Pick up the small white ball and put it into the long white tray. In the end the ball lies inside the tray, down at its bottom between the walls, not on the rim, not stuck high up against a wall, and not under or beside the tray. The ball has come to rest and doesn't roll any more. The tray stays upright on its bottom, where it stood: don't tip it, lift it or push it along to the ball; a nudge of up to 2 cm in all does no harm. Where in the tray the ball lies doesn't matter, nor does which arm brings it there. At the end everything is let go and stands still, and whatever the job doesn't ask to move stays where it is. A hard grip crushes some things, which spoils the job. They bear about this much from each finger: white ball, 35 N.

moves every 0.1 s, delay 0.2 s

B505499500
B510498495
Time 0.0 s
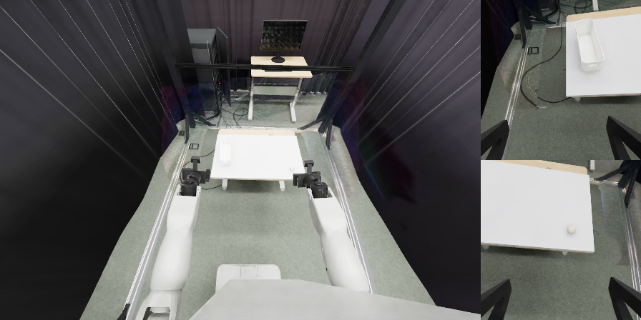C554 R585687359507565576599487502090e577651209 L442680361493560580599514499089e449651209 E500555

R498501499 B515497493
R498501499 B518497491
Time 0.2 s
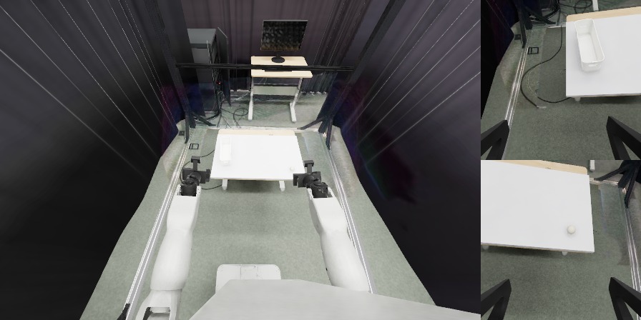C554 R585687359507565576599487502090e577651209 L442680361493560580599514499089e449651210 E500555

B519496491
B520496491
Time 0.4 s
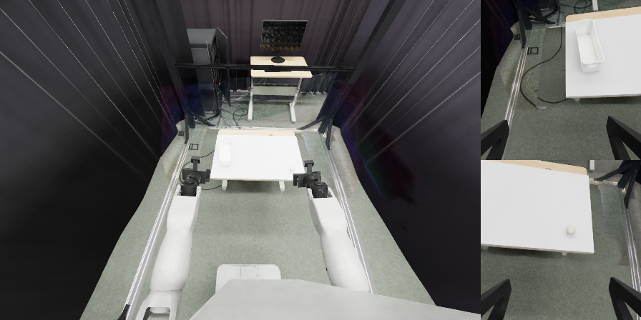C554 R585687359507565576599487502090e577651209 L442680361493560580599514499089e449651209 E500555

B520496491
B520496491
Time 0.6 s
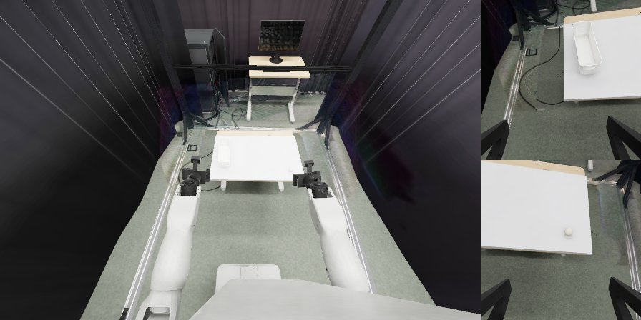C554 R585687359507565576599487502090e577651209 L442680361493560580599514499089e449651209 E500555

B520496491
B520496491
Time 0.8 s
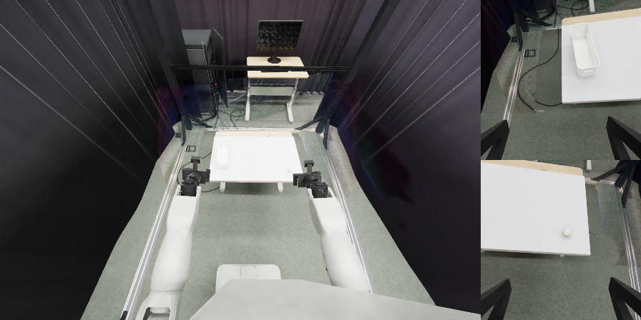C554 R585687359507565576599487502090e577651209 L442680361493560580599514499089e449651209 E500555

B520496491
B520496491
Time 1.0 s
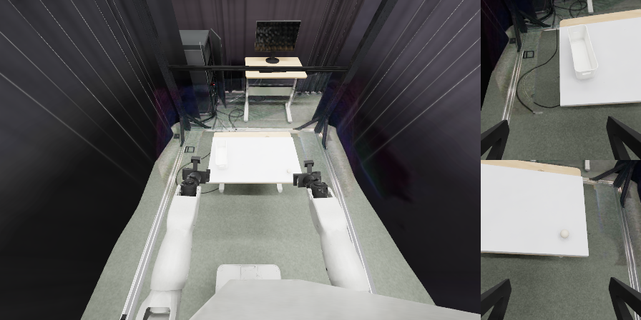C554 R585687359507565576599487502090e577651209 L442680361493560580599514499089e449651209 E500555

B519496490
B519496490
